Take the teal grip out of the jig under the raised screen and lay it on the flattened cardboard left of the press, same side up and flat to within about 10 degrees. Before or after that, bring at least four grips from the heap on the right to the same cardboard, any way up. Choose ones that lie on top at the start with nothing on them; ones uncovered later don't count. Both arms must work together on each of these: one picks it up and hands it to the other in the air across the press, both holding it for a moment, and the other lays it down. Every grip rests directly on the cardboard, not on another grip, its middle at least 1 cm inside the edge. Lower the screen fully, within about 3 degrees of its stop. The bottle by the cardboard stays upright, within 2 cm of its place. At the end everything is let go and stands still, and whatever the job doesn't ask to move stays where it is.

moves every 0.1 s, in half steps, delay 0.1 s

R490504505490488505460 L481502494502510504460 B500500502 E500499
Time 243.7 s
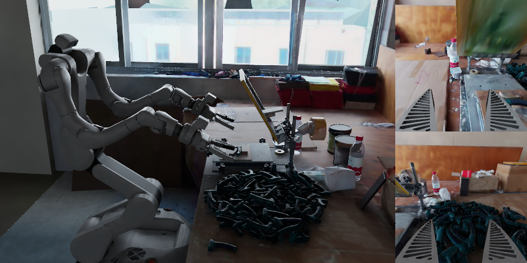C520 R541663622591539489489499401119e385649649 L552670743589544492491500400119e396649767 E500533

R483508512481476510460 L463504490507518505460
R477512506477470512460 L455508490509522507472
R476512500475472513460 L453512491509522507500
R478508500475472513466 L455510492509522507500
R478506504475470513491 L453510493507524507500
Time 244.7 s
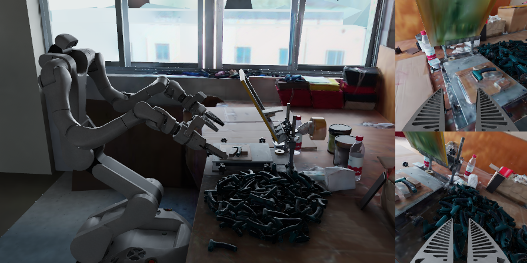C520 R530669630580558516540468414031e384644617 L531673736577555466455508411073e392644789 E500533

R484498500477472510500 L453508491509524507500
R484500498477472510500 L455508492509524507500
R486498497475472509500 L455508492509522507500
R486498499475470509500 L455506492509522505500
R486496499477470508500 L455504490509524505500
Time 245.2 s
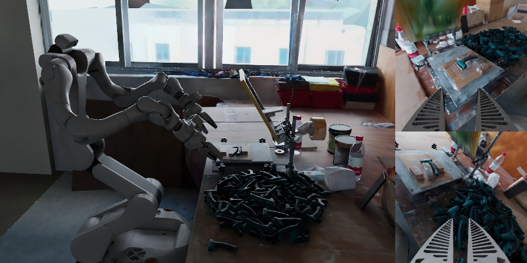C520 R524673634568570523565458436031e387634605 L519675733565562455437510423073e391637801 E500533

R486496499477472508500 L455504490509524505500
R486498501477472510500 L457504492509522505500
R486496505477470510500 L457502492509522505500
R488494503477470508500 L457502490509524507500
R486496505477470508500 L459502490507524505500
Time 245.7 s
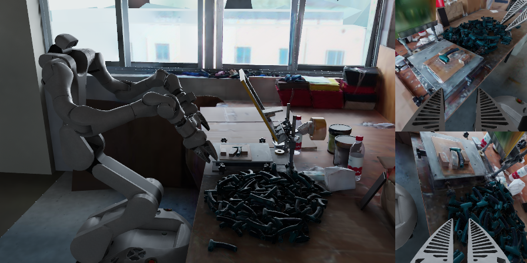C520 R518676636553581524583457465031e392625600 L507677729551569448422510438073e391629809 E500533

R487498507479470510500 L461502494507522505500
R487496507479470510500 L457506492509522505500
R487496511477470508500e532452495 L457502492509522505500
R487498513477470508500e532448495 L457500492507522505500
R492486505479472508500 L459500490507524505500
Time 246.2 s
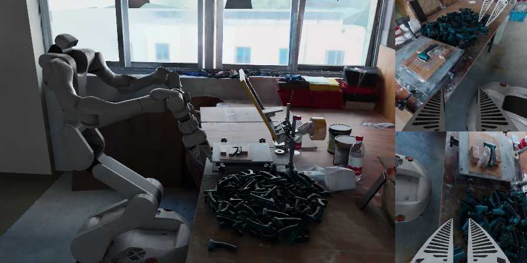C520 R511680639537591519593463497031e399617600 L496678726535574443411509456073e394620813 E500533

R491488507479470508500 L459502490509524505500e518454514
R487498513479468510500 L461500494509522505500e519452514
R485502516479468510500e533456513 L464498498509522505500
R485502516477470510500e533452513 L461498494507522505500
R495486511480472506500 L467498493506520503500
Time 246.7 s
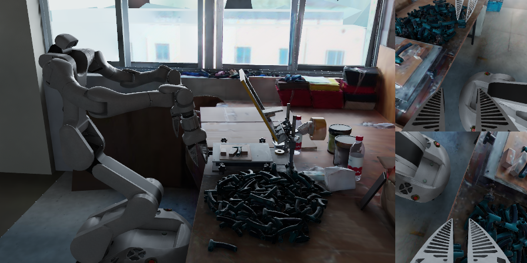C520 R505682641523597509593476529031e407608603 L483680723518580442403505476073e398611816 E500533

R495488513484476506500 L474500497506516503500e517460506
R493498509486480505500 L480500498504514504500e517458506
R501492508492488503500 L499492506504506498500
R501492508494492503500 L498492502502506498500
R495498507492490503500e512466503 L487498495502508502500
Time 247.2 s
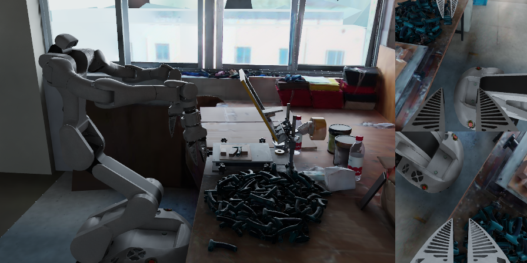C520 R503682643517599501588484546031e412601606 L477681722509582444401503488073e401604817 E500533

R497496506492490503500e512464503 L488500497502508502500e512472501
R505486506494490501500 L492498499502506502500e512468503
R503490508494490501500 L498494504504504500500
R496500504494490503500 L496494498502506500500
R496502502494492503500e511468505 L492498497502506500500
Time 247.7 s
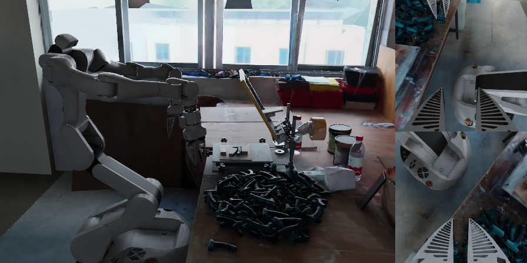C520 R502682644514599497584490553031e414596607 L474681721504584445400501494073e403600817 E500533

Re508468501 L498500500e504484502
R512482503 Le504484502
R508490503 L504494504
R502498502 L502496500
hold
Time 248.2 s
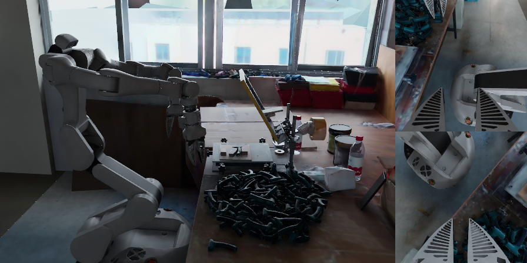C520 R501683644513599495583492556031e416592608 L473681721503584446400501495073e404598817 E500533

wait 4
B505500500
B510500500
B514500500
B519500500
B521500500
B522501500
B522501500
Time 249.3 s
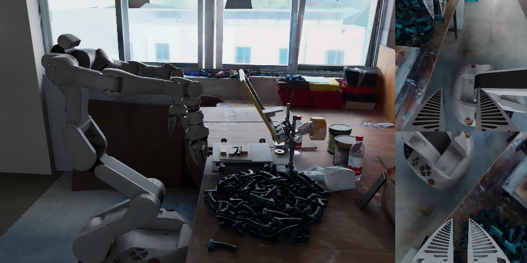C520 R505682644513599495583492556031e419592608 L477681720503584446400501496073e407598817 E500533

B522501500
B522501500
B522501500
B523501500
B523501500
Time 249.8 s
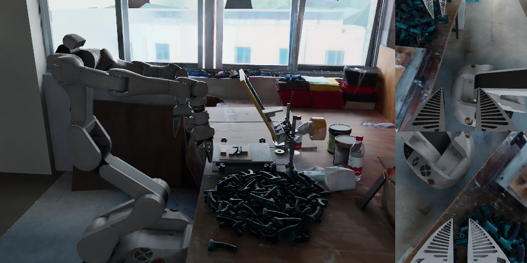C520 R511682643513599495583492556031e425592607 L483681720503584446400501496073e413598816 E500533

B523501500
B523501500
B522502499
B522502500
B522502500
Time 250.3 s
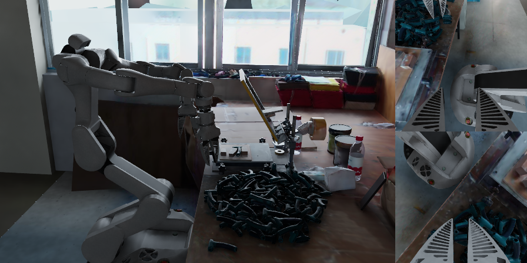C520 R518682642513599495583492556031e432592606 L489681719503584446400501496073e420598815 E500533

B522502500
B523502500
B523502500
B523502500
B523502500
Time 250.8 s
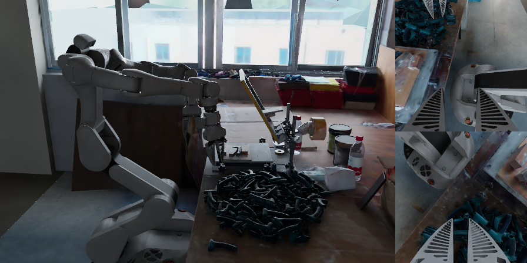C520 R524682642513599495583492556031e438592606 L495681719503584446400501496073e426598815 E500533

B522502500
B522503500
B522503500
B522503500
B523503500
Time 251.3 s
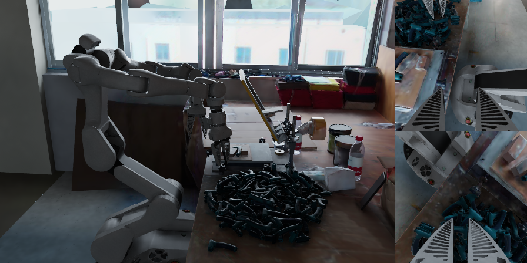C520 R530682641513599495583492556031e444592605 L502681718503584446400501496073e432598814 E500533

B523502500
B523502500
B523502500
B522503500
B522503500
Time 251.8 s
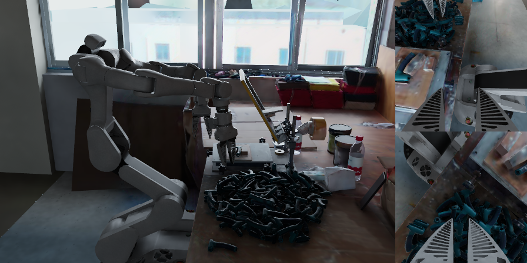C520 R537682641513599495583492556031e451592605 L508681718503584446400501496073e439598814 E500533

B522503500
B522503500
B522502500
B523502500
B523502500
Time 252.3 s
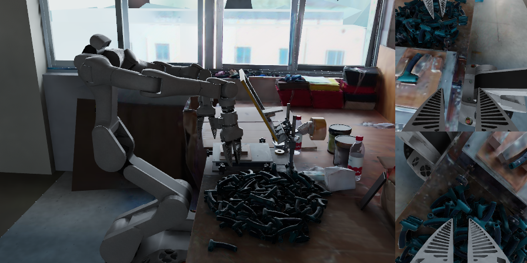C520 R543682640513599495583492556031e457592604 L514681717503584446400501496073e445598813 E500533

B523502500
B523502500
B522503500
B522503500
B522503500
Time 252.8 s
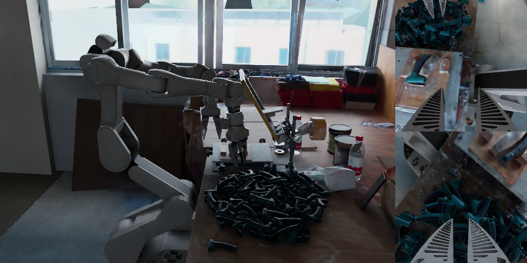C520 R549682640513599495583492556031e463592604 L521681717503584446400501496073e451598813 E500533

B522503500
B523502500
B523502500
B523502500
B523502500
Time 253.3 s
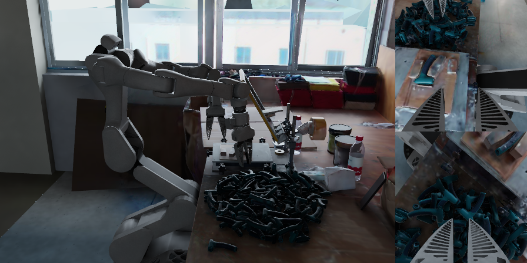C520 R555682639513599495583492556031e469592603 L527681716503584446400501496073e457598812 E500533

B522503500
B522503500
B522503500
B522503500
B522502500
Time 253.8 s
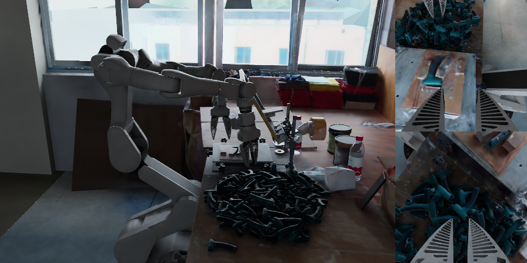C520 R562682639513599495583492556031e476592603 L533681716503584446400501496073e464598812 E500533

B523502500
B523502500
B523502500
B523502500
B522503500
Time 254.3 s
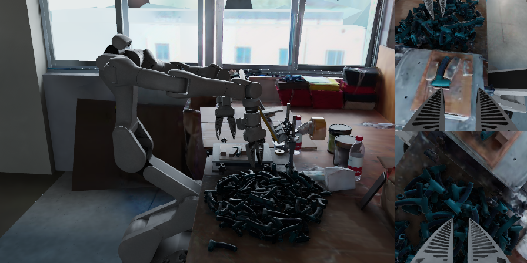C520 R568682638513599495583492556031e482592602 L539681715503584446400501496073e470598811 E500533

B522503500
B522503500
B522503500
B522502500
B523502500
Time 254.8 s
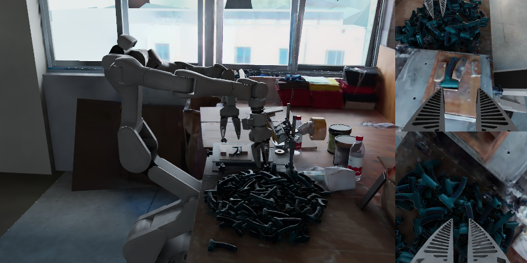C520 R574682638513599495583492556031e488592602 L546681715503584446400501496073e476598811 E500533

B523502500
B523502500
B523503500
B522503500
B517503500
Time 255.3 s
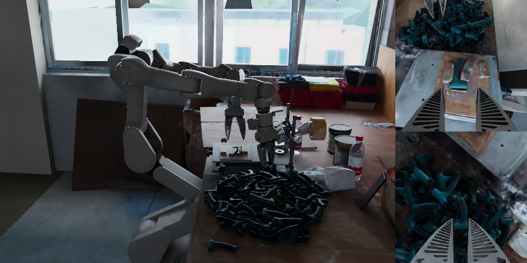C520 R580682637513599495583492556031e494592601 L552681714503584446400501496073e482598810 E500533

B512502500
B508502500
B505502500
hold
hold
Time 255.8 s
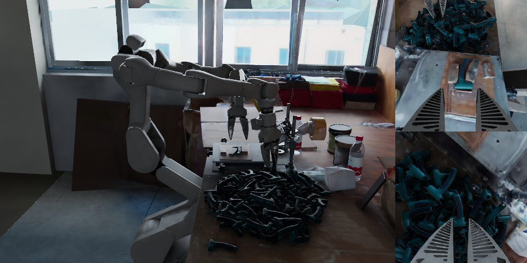C520 R584682637513599495583492556031e498593601 L555681714503584446400501496073e486598810 E500533

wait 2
R500530502502500500500 L495516492
R498558504 L492532483498500502500
R492576503502498500500 L488540479
R496560502e500508504 L494536480
R498548498e505498508 L498534482e511506491
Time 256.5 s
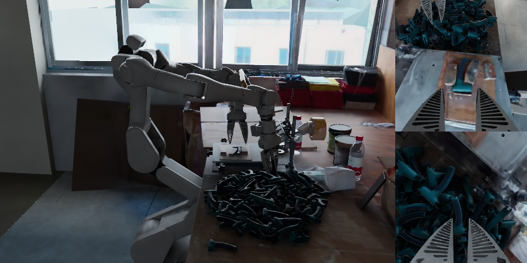C520 R584692638514599497582490556031e497596602 L554686711503584445400500496073e487601809 E500533

R508518501 L501524486e511500493
R506510503 L507508491
R502508502 L506504495
R498508500 L502504496
R496508500500500502493e504484500 L502502498500500500493
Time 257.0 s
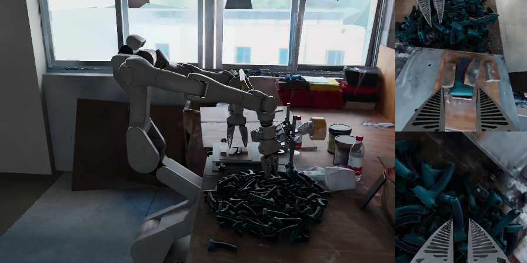C520 R585697638515599497582490556031e498596603 L554691709502584445400500496073e488602808 E500533

R496506500500500502493e504480500 L502500500500500500493
R508492503500500498486 L502500500500500500486
R504494498500500498486 L500500500500500500486
R502474498500500498489e501472492 L500474500500500500486
R504456498500500500490e503460490 L500450500500500500486e505468508
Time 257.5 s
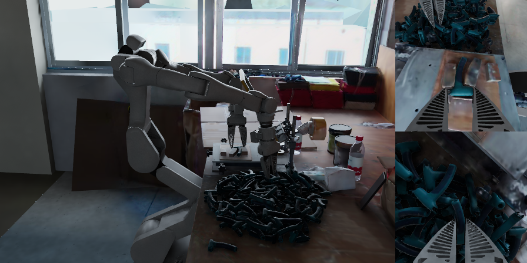C520 R583698638513599497582491557018e498593603 L554690708502584445400500496055e488601808 E500533

R510418497500502498494 L505430530500500500486e492450521
R506394499500500498494 L512422563502500498493
R504428498500500498494 L511452549502498498493
R506470499 L504484518500498498493
hold
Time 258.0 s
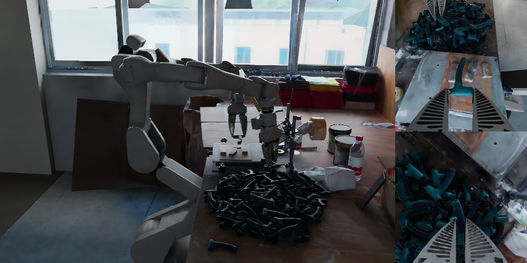C520 R584682638514599497582490557017e498584600 L555677716503584445400500495054e486593812 E500533

hold
hold
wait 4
R484488520513506505490 L511498529500494500490
R468478537525510510490 L520496558500486500490
R478484520517508506490 L515500549500488502490
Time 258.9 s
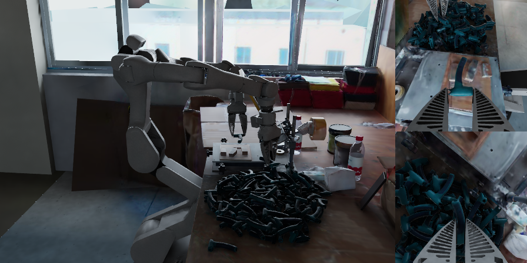C520 R582680641512599503584489554017e498584599 L556676719504583445400501493054e484591813 E500533

R478490518519508508490e490486483 L513504551502486502490
R469486533529510511490e486488479 L520502560500480500490
R487484515519508506490 L515504549500484500490
R485486516519508506490 L511508553502484502490
R475484533529512511490 L520504562500478502490
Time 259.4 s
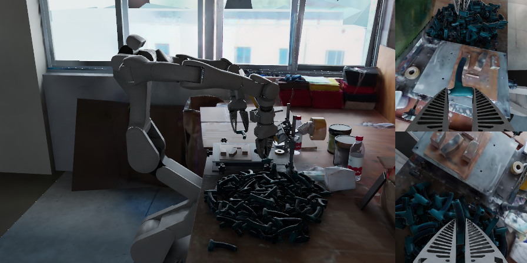C520 R576676648505598521589486544017e495582595 L560676731512583445402500480054e477587816 E500533

R480494518521508508490 L515504551502484502490
R477498516519508508490e486500483 L513510553502484502490e479502506
R469490535529512511490e482502480 L522506562500480500490e475502509
R482490520519508506490 L503522548500484504490
R482494518521508508490 L505522550500484504490
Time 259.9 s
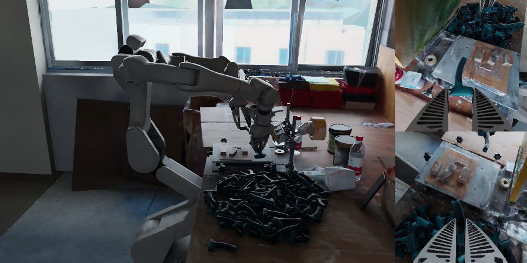C520 R570672655500591541593485532017e491584590 L565675743520583448406501465054e472585819 E500533

R471492535529510511490 L520514562500480502490
R480500520519508508490 L517512549502484502490e488508503
R476500522521508508490 L517512547500484502490e488516503
R472492539531512511490 L514528557498480504490
R478500522521508508490e484510485 L506526544500486504490
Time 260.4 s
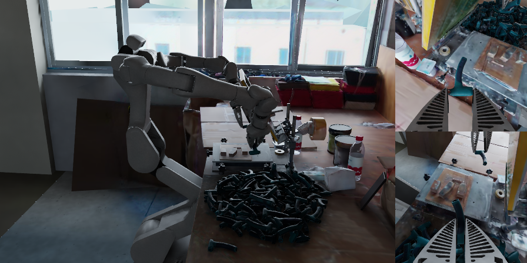C520 R565669663498580560597486522017e487588587 L571677755527583451412500452054e469585819 E500533

R476502522519508510490e483510488 L513520545500484502490
R475488537527512511490 L526520556500478500490e490528501
R482496524521508508490 L517518547502484502490e490536501
R476502522521508508490 L502540536499486506490
R474492537529512511490 L517538549498480504490
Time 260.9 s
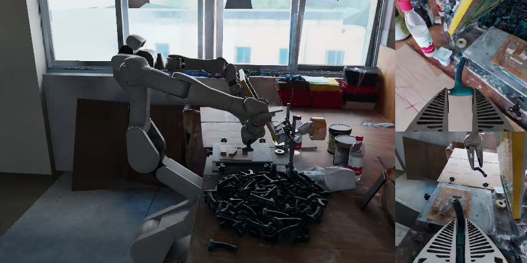C520 R560666670497567574599491511017e482592583 L575681767534583455420500440054e466589820 E500533

R476502524521508508490 L516524539500484502490
R478504524521508508490 L517526532498484502490e498542496
R474494539529512511490 L529534545498480500490e499554494
R476502526521508508490 L511538527496486502490
R476504526521508508490 L515538525498484502490
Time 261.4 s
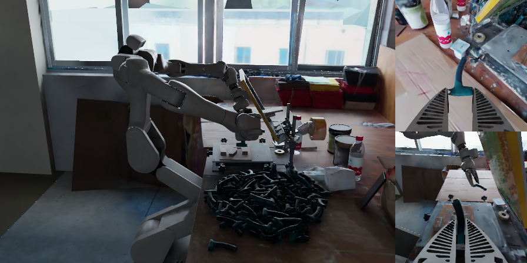C520 R555664677500549587600498501017e477598581 L581687777540583460430499428054e466597819 E500533

R476494539529512511490 L528544539500478502490
R476504526521508510490 L519534526500484502490
R478504522519508508490 L518532518500486500490
R481498528523510508490 L522536522500486500490
R477504528521508508490 L520538520498486502490
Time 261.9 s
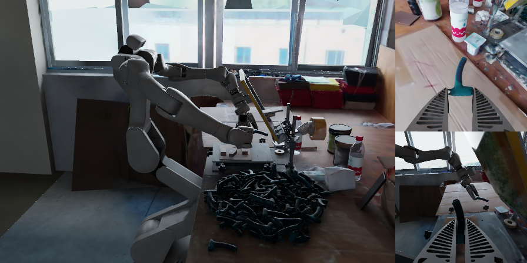C520 R550662685504531595600506493017e472604580 L586696783545583466441499419054e468603818 E500533

R486504518513504505490 L513522511498490500490e505528489
R489502513511504505490 L511520507e503524492
R489500515511506505490 L504528504500496502490
R488502517511504505490 L506526503
R489502513510504503490 L511516505
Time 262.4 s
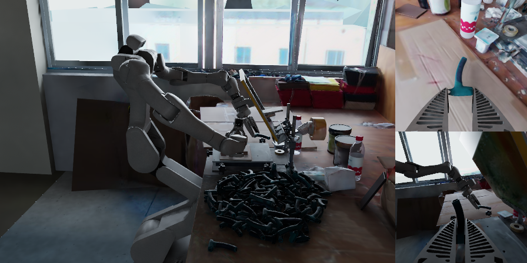C520 R547662689508520598599512490017e469609580 L589702786546583468446498416054e470608815 E500533

R491504511508504503490 L509514505
R493502509506502503490 L506510503500498500490
R493500509506502501490 L506512503
R493500511506502501490 L506514503
R493502511506502501490 L506512503500498500490
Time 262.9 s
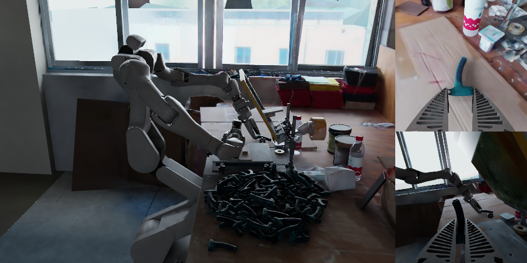C520 R546662691510514598598515488017e467611580 L591705787547583469447498415054e471609814 E500533

R495502507 L504506502
R498502504 L500504502
hold
hold
hold
hold
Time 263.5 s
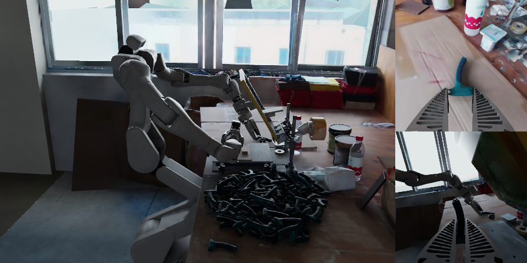C520 R545662692510512599598516488017e467612580 L591706787547583469448498415054e472610814 E500533

hold
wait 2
L500500500500500500519
L500500500500500500519
L500500500500500500514
hold
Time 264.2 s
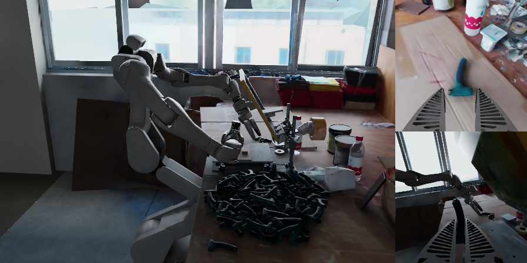C520 R545662692510512599598516488017e467612580 L591706787547583469448498415070e471610814 E500533

L500470500
L500440500
L475432470494508497493
L452438440489516491493
L435466436487522493486
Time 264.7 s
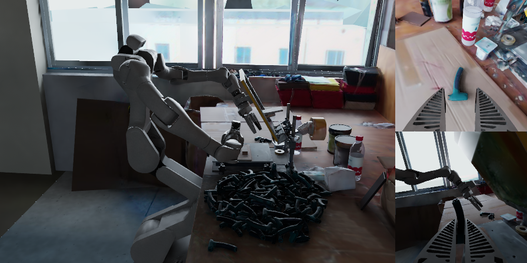C520 R545662692510512599598516488017e467612580 L591693784549580465445497416066e468607816 E500533

L436482442487524495486
L449480449487522493487
L452480446487522493495
L450478443487522493500
L456474446487520491500
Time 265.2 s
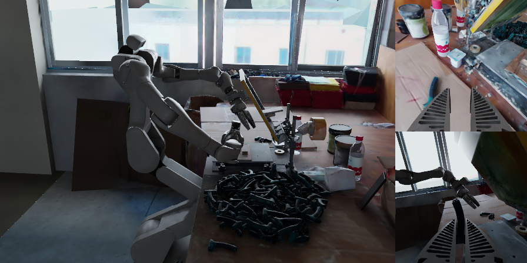C520 R545662692511512599598516488017e467612580 L579685770547571448430494429045e457605820 E500533

L456478444487520493500e472516501
L454476438485522493500
L460474442485522491500
L462474443487520491500
L464472441487520489500
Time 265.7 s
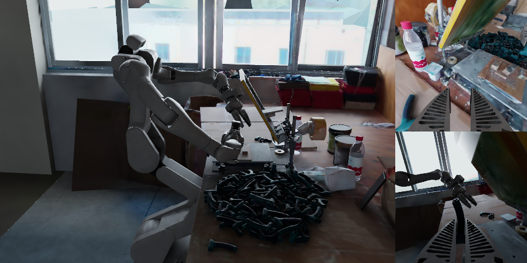C520 R545662692511512599598516488017e467612580 L570677757542560432418493443045e451607821 E500533

L464472441487520491500
L466472441485522491500
L468470437485522489500
L472470440487520489500
L472470439487520489500e512502497
